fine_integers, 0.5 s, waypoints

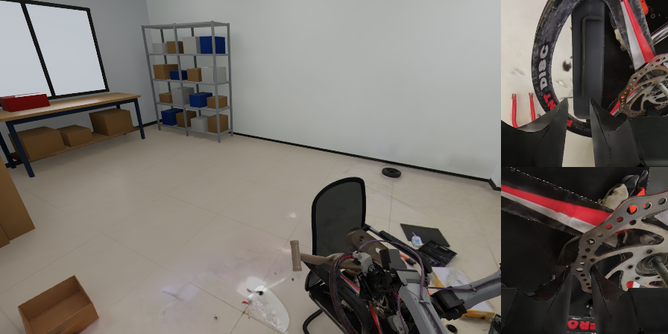R 272 39 118, 57 41 -71, 78 1 62, 19. L 321 177 274, 64 9 -76, 13 -99 0, 21. Camera -65 853 1127, 81 -40 -43, -44 -90 0
27223,3903,11801,17925,20948,10944,1863,32064,17712,27386,-28986,-1874,-10645,2111

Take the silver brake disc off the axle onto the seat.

25663,2999,16301,17857,20772,11438,0,32016,17699,27365,-28957,-1966,-10688,2170
